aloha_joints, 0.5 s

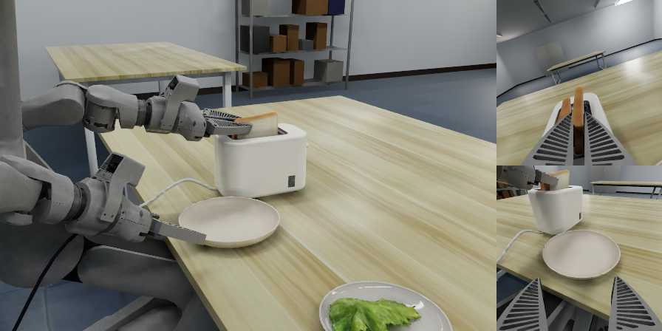R joints -155 -43 -10 -148 13 -13 -16, 264 -86 56, 77 37 -53, 43 -90 0, 119. L joints 122 -1 24 -140 32 31 5, 502 114 184, 97 0 -23, -7 -95 -30, 15. Camera 37 -877 483, 41 85 -34, 90 -43 0
[2.122, -0.025, 0.412, -2.447, 0.567, 0.543, 0.091, 0.12, -2.698, -0.745, -0.169, -2.576, 0.227, -0.222, -0.280, 0.99]

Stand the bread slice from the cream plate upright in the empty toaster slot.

[2.124, -0.011, 0.394, -2.416, 0.555, 0.507, 0.099, 0.11, -2.698, -0.745, -0.169, -2.576, 0.227, -0.222, -0.280, 0.99]
